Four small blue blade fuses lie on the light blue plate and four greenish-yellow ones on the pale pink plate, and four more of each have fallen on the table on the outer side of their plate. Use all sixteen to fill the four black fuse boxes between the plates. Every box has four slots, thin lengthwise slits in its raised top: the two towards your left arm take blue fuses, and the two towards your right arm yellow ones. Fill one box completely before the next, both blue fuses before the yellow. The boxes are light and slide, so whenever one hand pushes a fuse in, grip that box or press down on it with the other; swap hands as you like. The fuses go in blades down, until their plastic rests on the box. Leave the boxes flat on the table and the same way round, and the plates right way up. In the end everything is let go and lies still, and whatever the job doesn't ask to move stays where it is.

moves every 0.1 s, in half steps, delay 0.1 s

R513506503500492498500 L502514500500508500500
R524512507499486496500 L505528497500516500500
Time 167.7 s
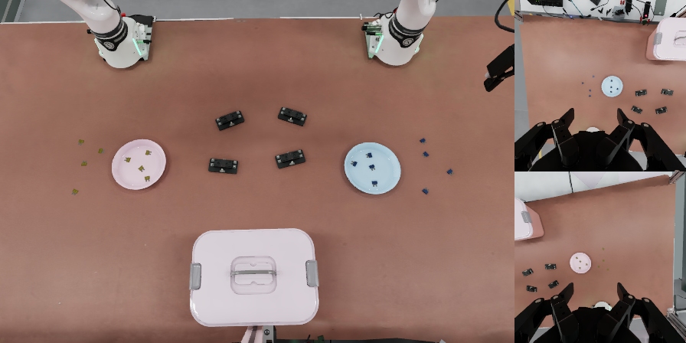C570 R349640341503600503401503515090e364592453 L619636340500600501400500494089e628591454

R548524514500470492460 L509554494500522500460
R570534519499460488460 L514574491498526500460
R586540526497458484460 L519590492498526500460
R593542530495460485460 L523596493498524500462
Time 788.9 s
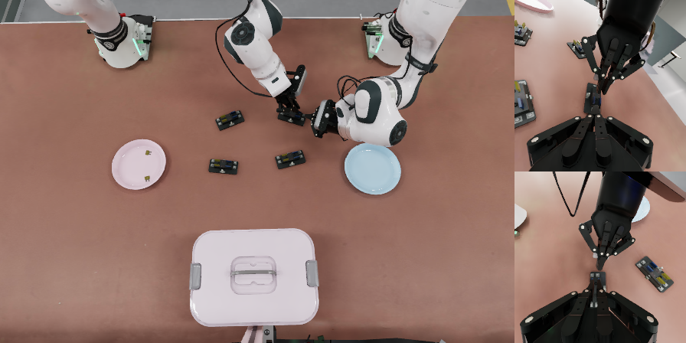C570 R531745396547588491467509406010e423618446 L539749392445564553532457585000e608608420

L494504493
L494504493
R503504497 L495504495
R503506497 L497506497
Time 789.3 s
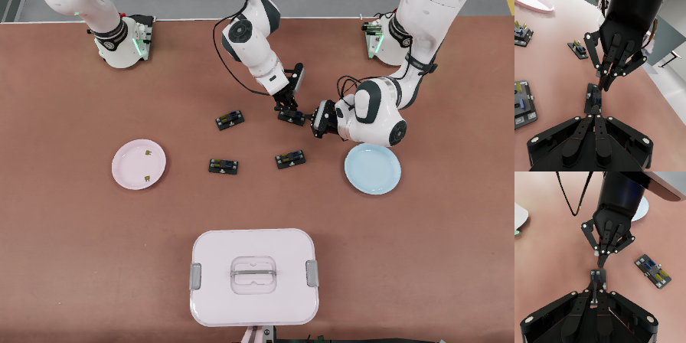C570 R529744397547588491466509406010e422617447 L539749392445564553532458585000e608608420

R503504497 L498506498
R503504497 L500506500
R503504497 L500506500
R503504497 L500506500
R503504497 L500506500
R503504495 L500506498
R503504495 L500504498
R503504495
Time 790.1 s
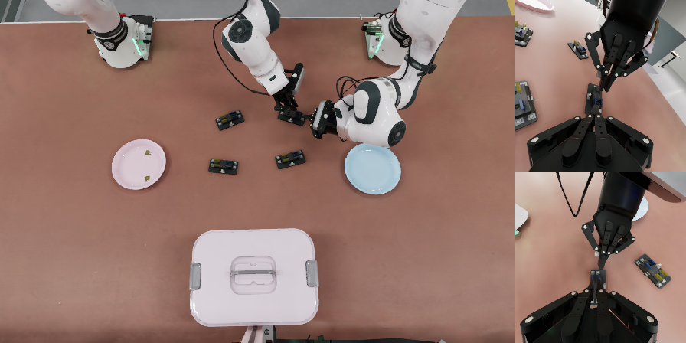C570 R529744397547588491466509407010e422617447 L539749392445564553532457585000e608609420

R505504497
R505504497
R505504497
R499492496 L498490498494502501500
R493480495 L494478499489502505500
R469466491499500504519 L477462499479506509518
R446452489500498508519 L461446501472510512518
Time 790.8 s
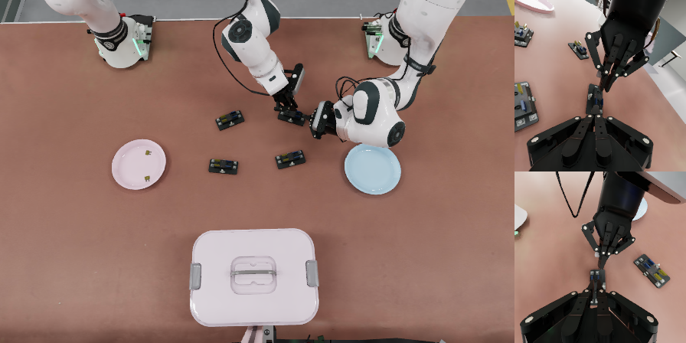C570 R529743395547588490465508407010e421615447 L538749391445565552533459585001e608608421

R420450489501496512518 L441436503468512513517
R402452491503494514505 L430434506468510513505
R398458492503494514500 L428440508471508515500
R394468493503494512500 L426450508472506514500
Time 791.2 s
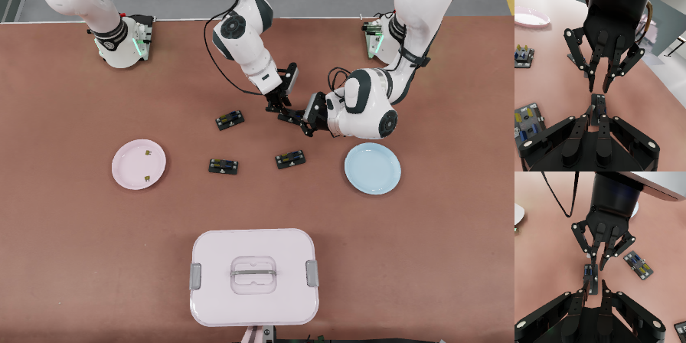C570 R520738392543590490465506406029e416611449 L530743390446569548539470587018e607605425

R393474491503494512500 L426456506472506514500
R391480490503492512500 L423460503474506514500
R414484493502490508500 L439466501480504513500
R414484491502490508500 L436468498480504513500
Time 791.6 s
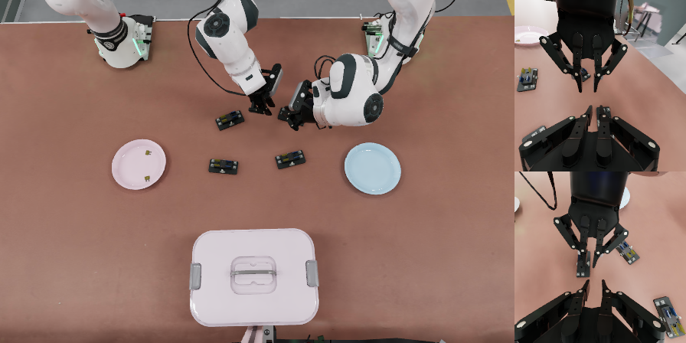C570 R505735389538592491465505407029e408605450 L517737391446573542545483588018e605603430

R411486489502488508500 L432468497479504515500
R402486485502488510500 L421466495477504515500
R422486489502488508500 L436472498482504512500
R417484488499488506500 L432474499482504512500
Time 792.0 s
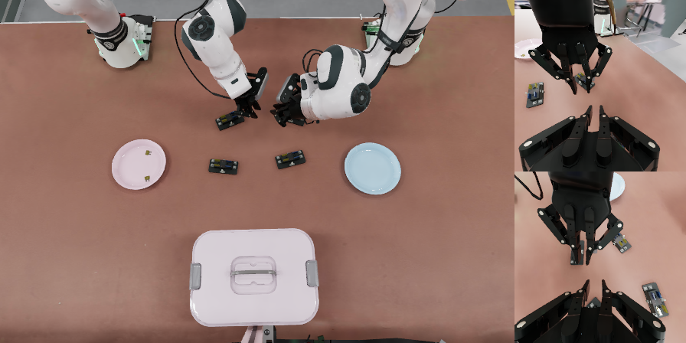C570 R495735387535593492466505406029e403602449 L509734391445574538548492587018e603603431

R415486488499488506500 L427476496480504513500
R404488485500488508500 L419478494478506513500
R422488489502490508500 L431484495482504512500
R419488487502488508500 L429488495484506510500
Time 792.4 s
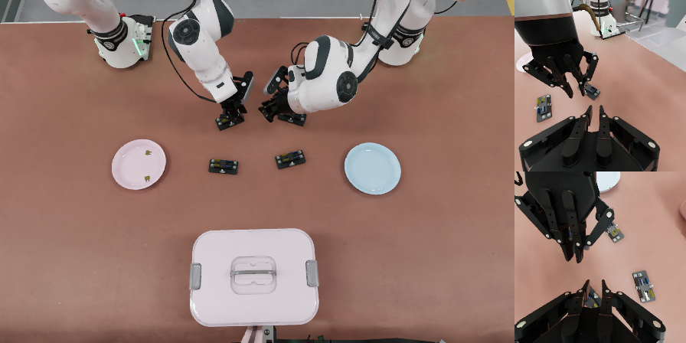C570 R481735383531595493467504406029e398599449 L498730391444576532552502586018e601604433

R417488486501488506500 L427490494482506510500
R406490482500488508500 L418490492480508511500
R423490486499488506500 L433492493482506510500
R421490487499488506500 L439496493481508508500
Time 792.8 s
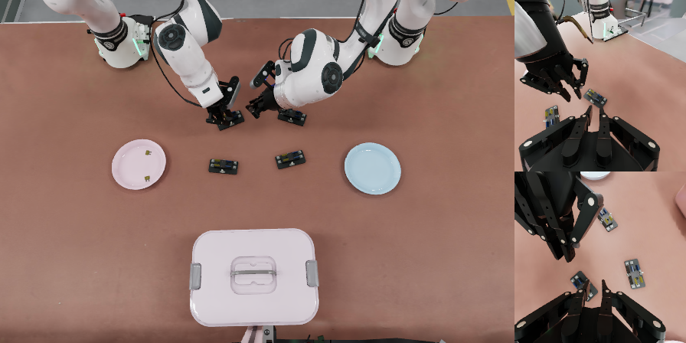C570 R470736380527596494468503405029e393597449 L488728391442577528554510584018e597605433

R419490487501488506500 L445496492479508507500
R408492484502488508500 L442496490477510507500
R425490486501488506500 L453496492481508506500
R423492485501488506500 L459498493481510506500
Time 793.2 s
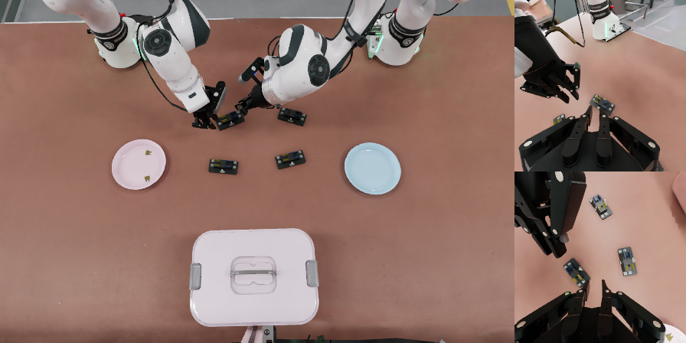C570 R460737378524597495469502405029e390596449 L481727391441577524556518581018e595606433

R418492483499488506500 L465498491479510505500
R408496482499488506500 L465498489477512505500
R425494486499488504500 L472498492480510504500
R425494486501488504500 L476500495481510506500
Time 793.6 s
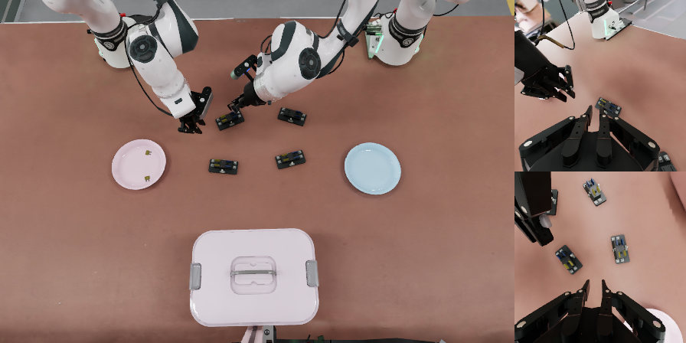C570 R447739374520598495471501404029e386595449 L475726390441578519559526576018e592608433

R423496485501488506500 L482500494479510505500
R412498481501488506500 L486500493477512505500
R429496483501490504500 L488500494480508504500
R424498482501488504500 L493500495486506503500
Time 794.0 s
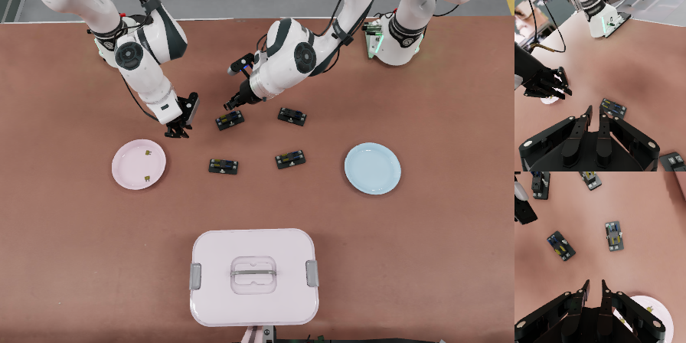C570 R436741372516599496472501404029e384595448 L473726390440579514562534571018e591608433

R422500483501488506500 L497502495492504502500
R414502480502488508500 L501502496494504501500
R431500483501490506500 L501502494
R428504481501488504500 L501502494
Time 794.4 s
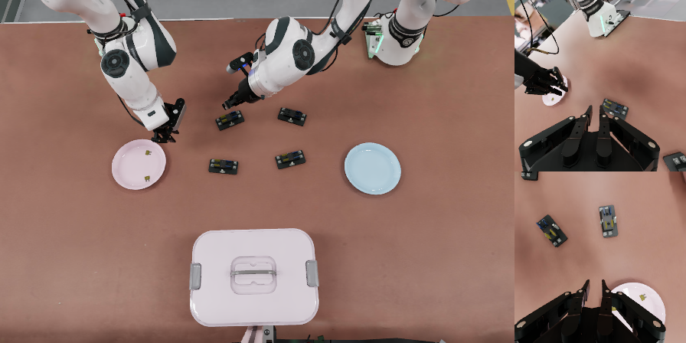C570 R426742369513599497474501404029e382595447 L472726390440579514562535570018e591608433

R426510480499488506500 L501502494
R415518476500488508500 L501502494
R434514480499490506500 L501502494
R438520479501488506500 L501502494
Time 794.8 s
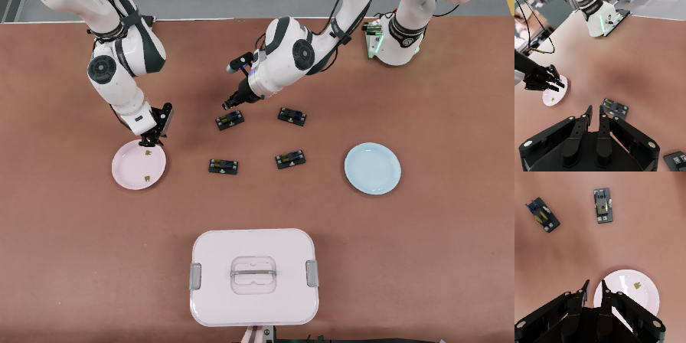C570 R415744367510599498475501403029e381595446 L472726390440579513563536569018e591608433

R446526477500488508500 L501502496
R445530475500488508500
R454530476500488508500
R460530476500488508500
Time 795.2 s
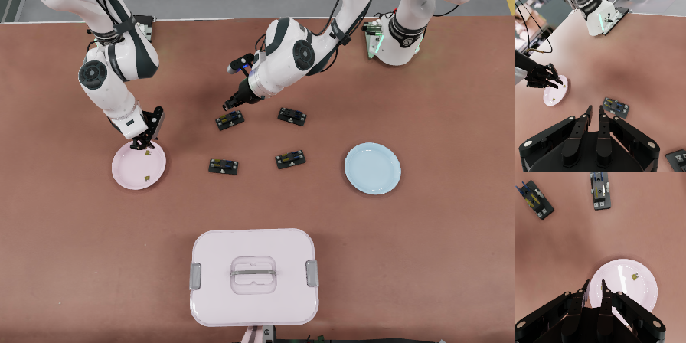C570 R407747366507600500477501403029e380596444 L472727389440579513563537568018e590609433

R468528474500488508500
R473526473498490509500
R477524472498490509500
R481522469498490509500
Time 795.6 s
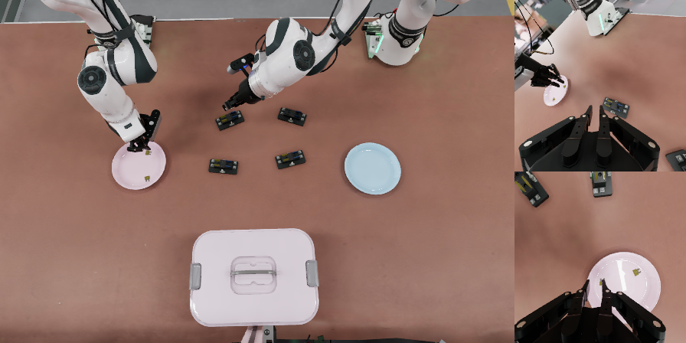C570 R403750366505600500479501402029e382597441 L472727389440579513563537568018e591609433

R485518471499490506500
R487518470499492506500
R490520472499492506500
R490520472499492506500
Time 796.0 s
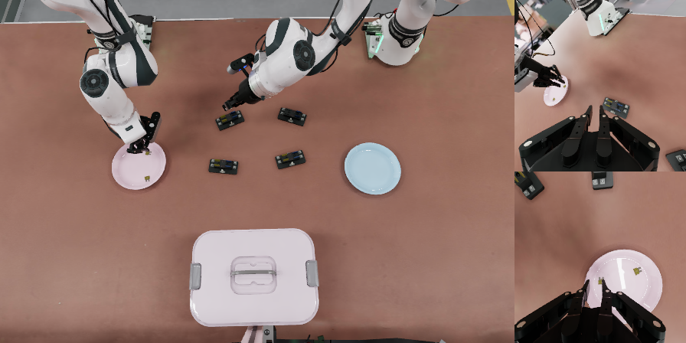C570 R402752366502600501480501402029e383598440 L472727389440579513563537568018e591609433

R492516473497492505500
R494512473497492503500
R494508475497492503500
R497506476498492502500
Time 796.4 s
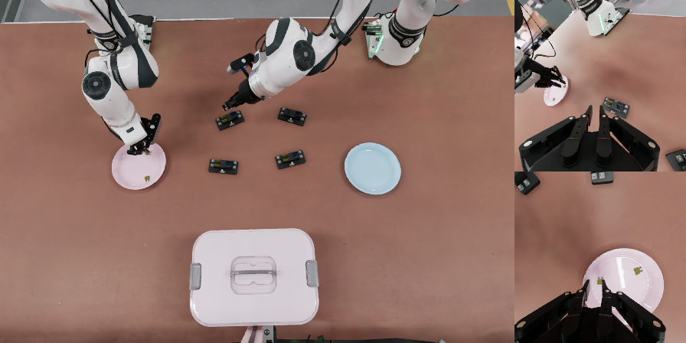C570 R402754366501600501480501402029e384598439 L472727389440579513563537568018e591609433

R497506476498492502500
R497506476498492502500
R497506476498492502500
R497506476498492502500
R497506476498492502500
R497506478498494502500
R497506484
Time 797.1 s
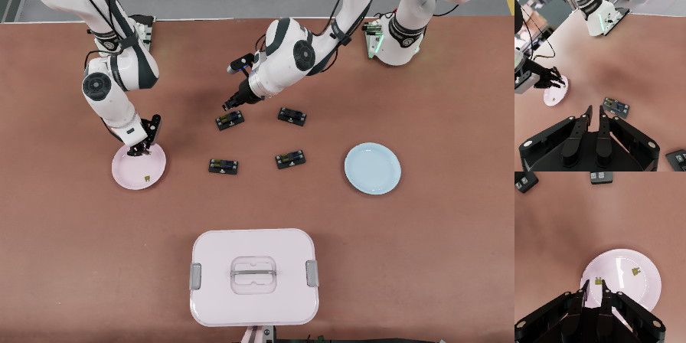C570 R401754364501600500482500402029e385599438 L472727389440579513563537568018e591609433

R500504492
hold
hold
hold
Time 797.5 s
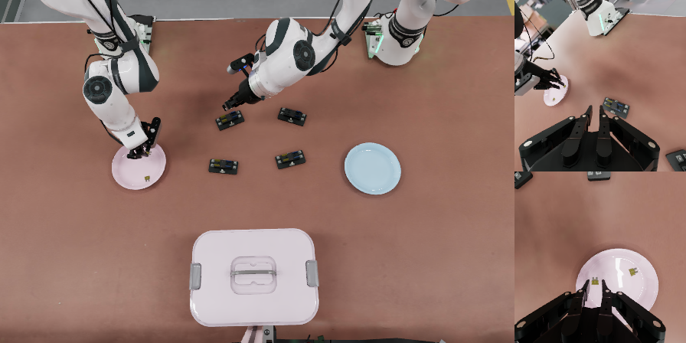C570 R401755363500600500483500402029e386600437 L472727389440579513563537568018e591609433

hold
hold
hold
hold
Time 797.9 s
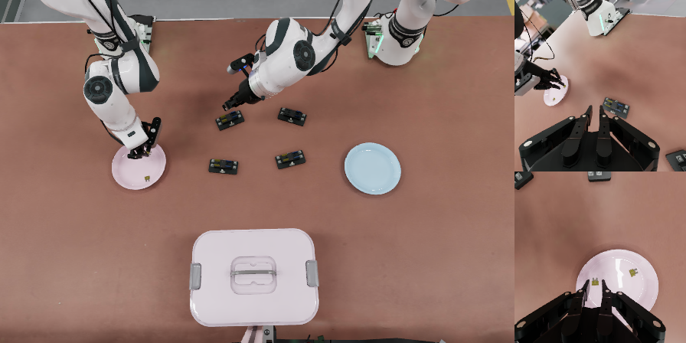C570 R401755363500600500483500401029e386600437 L472727389440579513563537568018e591609433

hold
R500508502
R500516502
R500518502
R498522502
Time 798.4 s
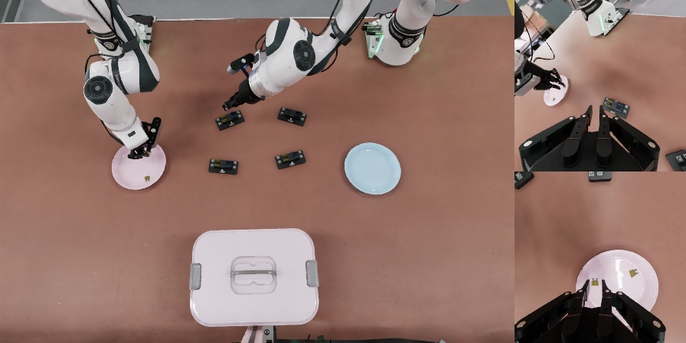C570 R401755363500600500484500401029e386600436 L472727389440579513563537568018e591609433

R498524502
R500522502
R502518502
R504514501
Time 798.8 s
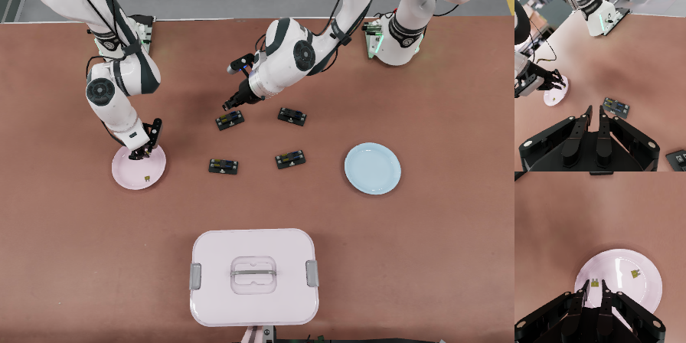C570 R401758363499600500485500401029e387601435 L472727389440579513563537568018e591609433

R504512499
R506510499
R506510499
R506510499
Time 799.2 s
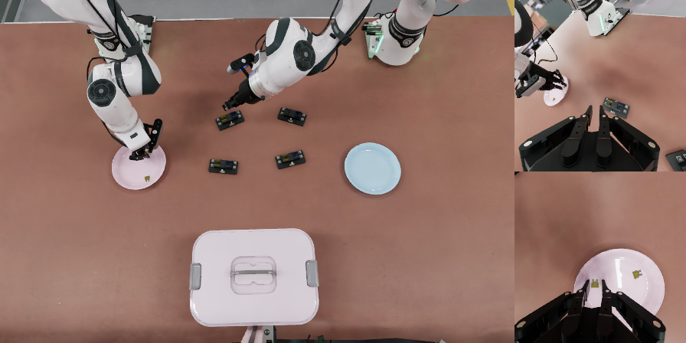C570 R401758363499600500485500401029e387601434 L472727389440579513563537568018e591609433

R506510499
R504510499
R504510499
R504510499
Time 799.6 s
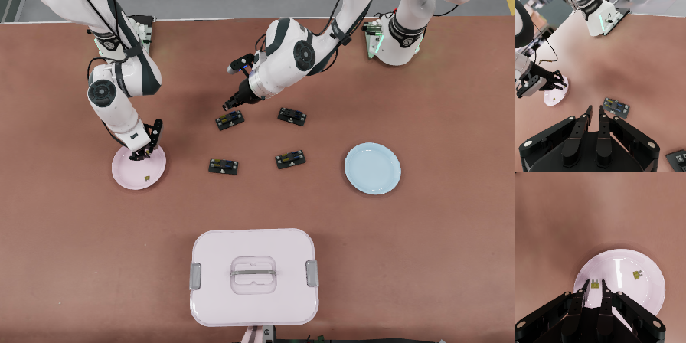C570 R401759363499600500485500401029e387602433 L472727389440579513563537568018e591609433

R506510499
R506508499
R506508499
R504508499
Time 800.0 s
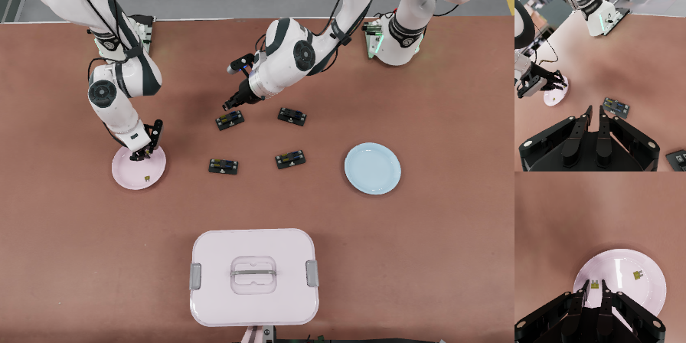C570 R401759363499600500485500401029e388602433 L472727389440579513563537568018e591609433

R504506499
R504506499
R506506499
R506506499
R506506501
R504506501
R504506501
R504506501
R504506501
R504506501
R504506499
R504506501
R504504501
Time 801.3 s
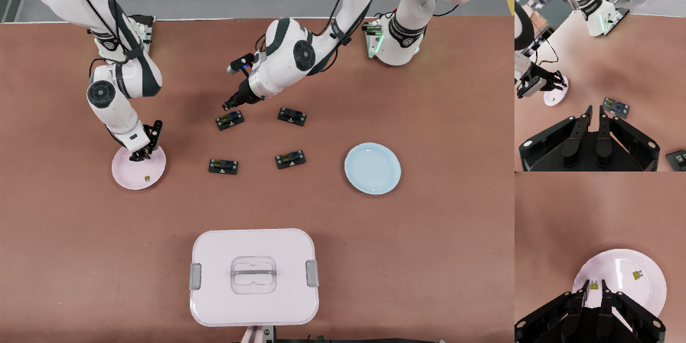C570 R401760363500600500483500401029e388602433 L472727389440579513563537568018e591609433

R503504503
R503504503
R502494502
R500486502
R502480502
R504474501
R505474503
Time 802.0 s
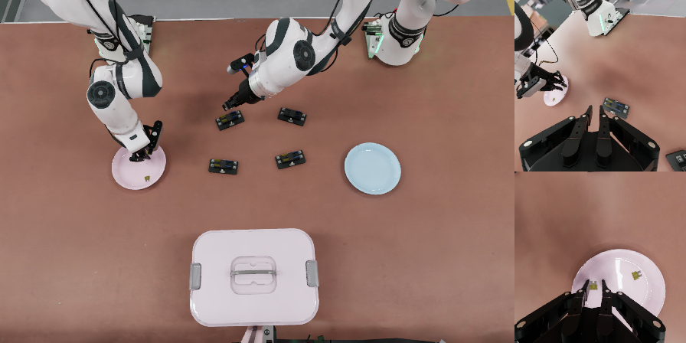C570 R401759362500600499483499401029e388602433 L472727389440579513563537568018e591609433

R503474505
R502478510
R500480510
R501482512
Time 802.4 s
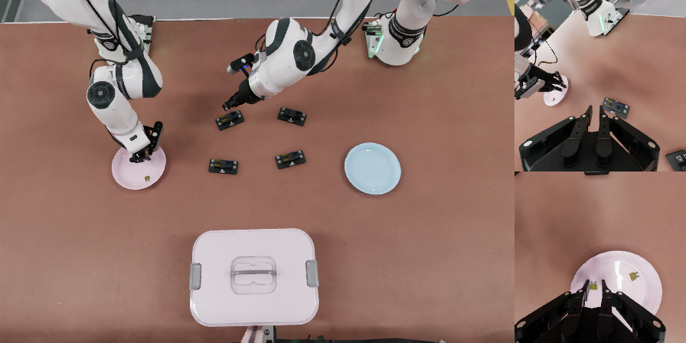C570 R401759361500600499483499401029e388602433 L472727389440579513563537568018e591609433

R501484512
R501486512
R501488512
R501492512
R501494512
R501496512
R501498512
R501500512
R501500512
R501502512
R498502511
R498502511
R500502510
R500502508
R500502508
R500504508
R499504506
R499502506
R499502506
R499502506
R499502506
R499502506
R499502506
R499502506
R499502506
R499502506
R499502506
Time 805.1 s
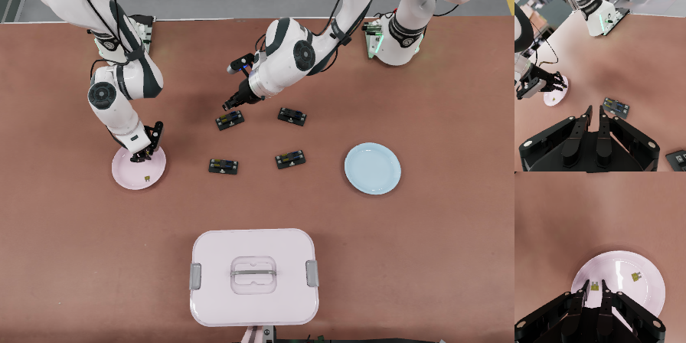C570 R401760362500600500483500401029e388602432 L472727389440579513563537568018e591609433

R499502506
R499502506
R499502506
R499502506502502500472
R499500506502502500472
R499500506502502500473
R500500508502500500484
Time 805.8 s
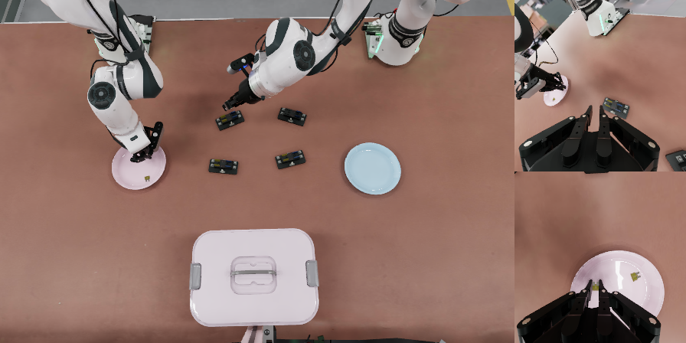C570 R401760361500600499483499402017e388602432 L472727389440579513563537568018e591609433

R500500508502500500484
R500500508502500500484
R501494506
R502488502
R505474503505510497490
R505462505511520493490
R513444505518534488490
R518426500519544485490
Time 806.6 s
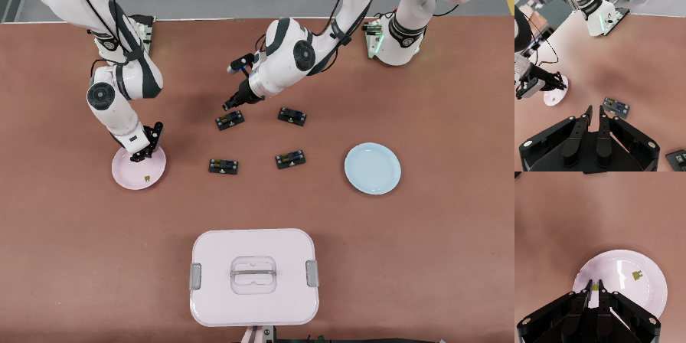C570 R402760363501600502478503402017e388602433 L472727389440579513563537568018e591609433

R529412493521548483490
R539404491521550483490
R546406496521550485490
R551410499524550487490
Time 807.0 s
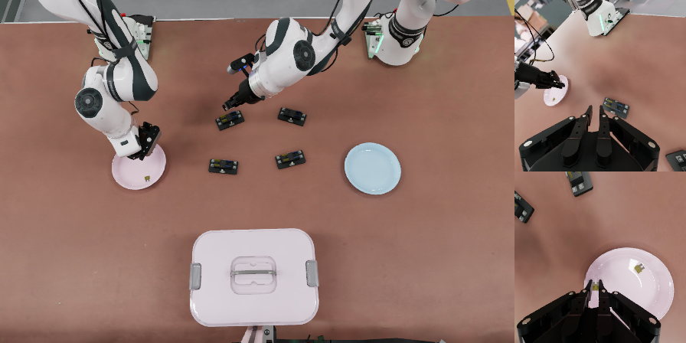C570 R406751365511598514454518413017e384600435 L472727389440579513563537568018e591609433

R555420500524550488490
R560426501526550490490
R562434501527550492490
R564438500527550494490
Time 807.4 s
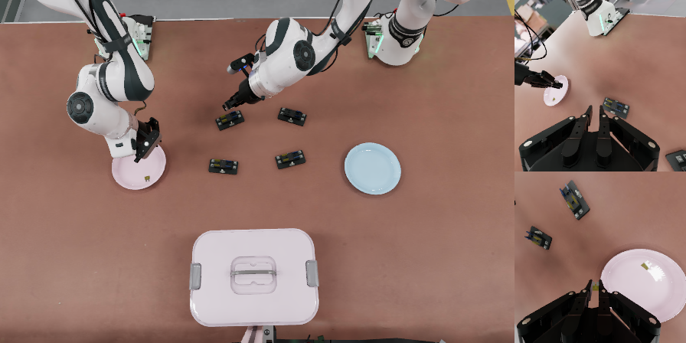C570 R414744368520595524436531430017e383599437 L472727389440579513563537568018e591609433

R566444502530548495490
R570448501530546495490
R570456501532546497490
R569464499533546499490
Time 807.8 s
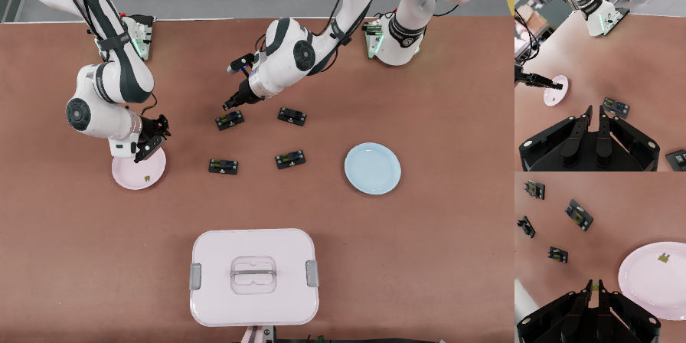C570 R423739371528591532424541450017e383599437 L472727389440579513563537568018e591609433

R569472497535544502490
R569476497538542504490
R571478496538542504490
R570480494540540505490
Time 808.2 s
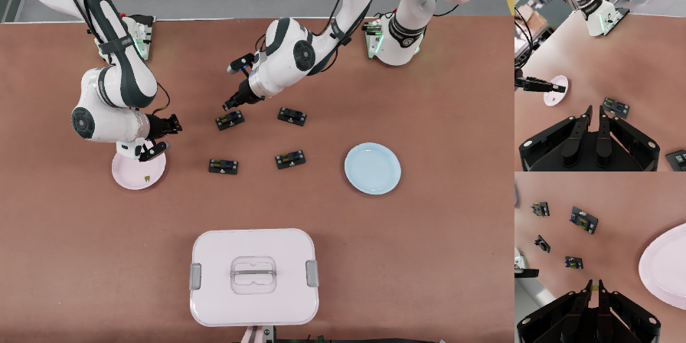C570 R435736375538583541415549479017e386601434 L472727389440579513563537568018e591609433

R569482495540540505490
R569482497541538507490
R569484497541538507490
R569484497543536509490
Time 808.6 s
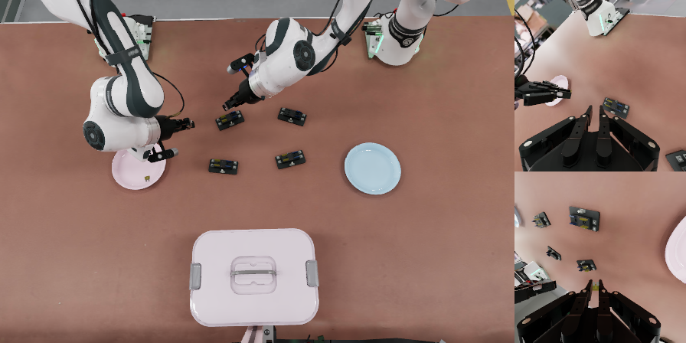C570 R445735378545575549413548507017e389604430 L472727389440579513563537568018e591609433

R569484499543534509490
R567484497545534510490
R567486499545532510490
R567488499546532512490
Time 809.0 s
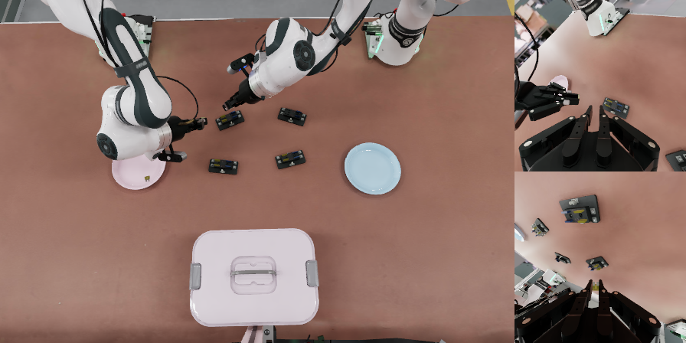C570 R455735382551565556414540532017e393608425 L472727389440579513563537568018e591609433

R566490500546528512490
R559490499543524511490
R546488494535518509490
R537488492533516509490
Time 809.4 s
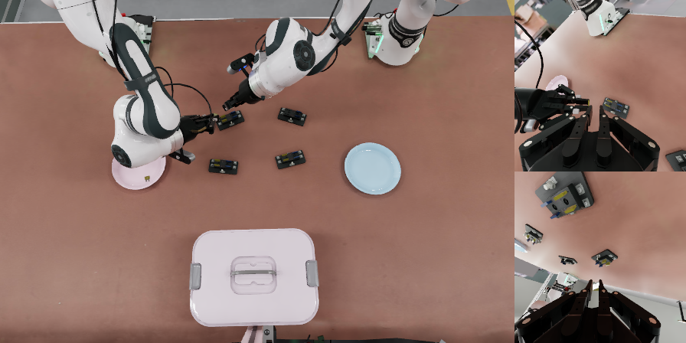C570 R464736385556555562418526551017e396613421 L472727389440579513563537568018e591609433

R531486491531516509490
R527484492528514508490
R522484489522512507490
R520484489524510507490
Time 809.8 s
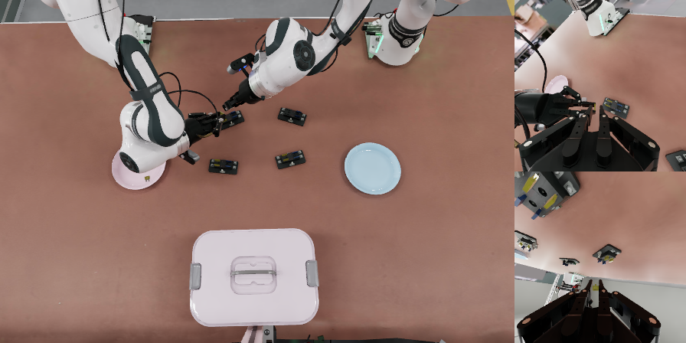C570 R468736387559549565421516560017e398617418 L472727389440579513563537568018e591609433

R518484490528512508490
R518484490533512509490
R516486488531512509490
R513488487526510508490
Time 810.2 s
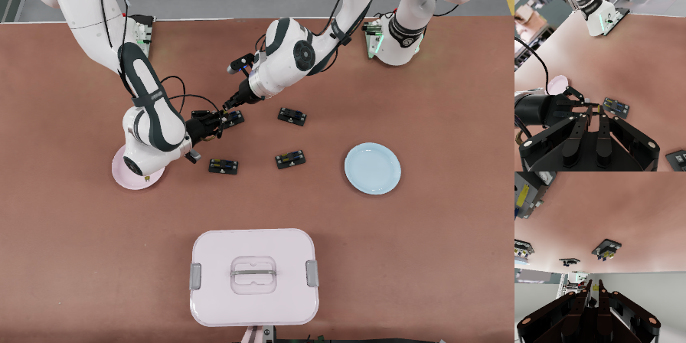C570 R471736388561542567425504566017e399619416 L472727389440579513563537568018e591609433

R509486486518506506490
R507484484511502504490
R504482483507500503490
R504480483
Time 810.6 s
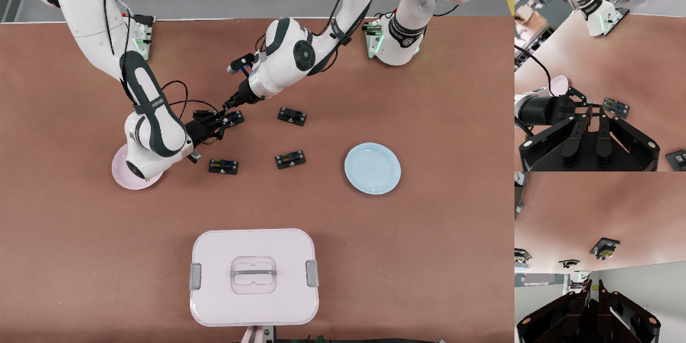C570 R471737389562539568427498568017e399621414 L472727389440579513563537568018e591609433

R502480483
R502480483
R502482483
R502482483
R502482483
R502482483
R502482483
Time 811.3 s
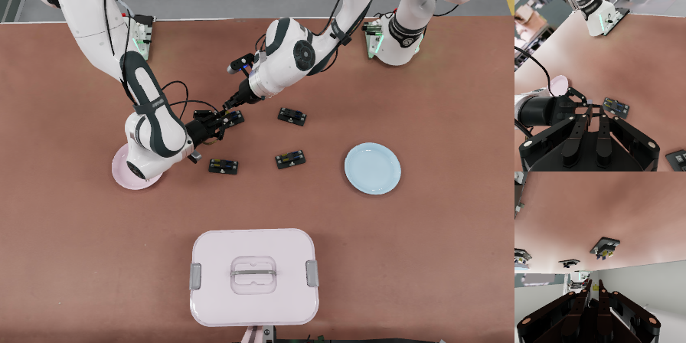C570 R472736389562538568427497568017e399621414 L472727389440579513563537568018e591609433

R500484484
R497492488
R495498495
R494502501
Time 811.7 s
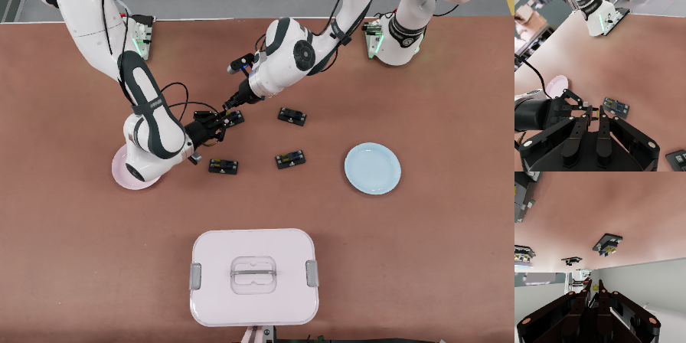C570 R473734386563538568427497569017e399621414 L472727389440579513563537568018e591609433

R494504501
R494502501
R494502501
R494502501
R494502501
R494502501
R494502501
R496502501
R496502501
R496502501 L498508498
R496502501 L497514497
R497502503 L497520495
R497502503 L494522493
R497502503 L490526492
R497502503 L488530490
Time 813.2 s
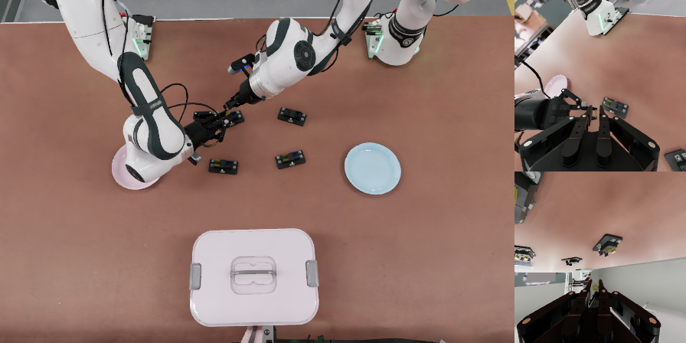C570 R472734386563537568427496569017e399622414 L473727390440579513563537569018e591609433

R497502503 L485530489
R497502503 L485526489
R497502503 L483522487
L481516488
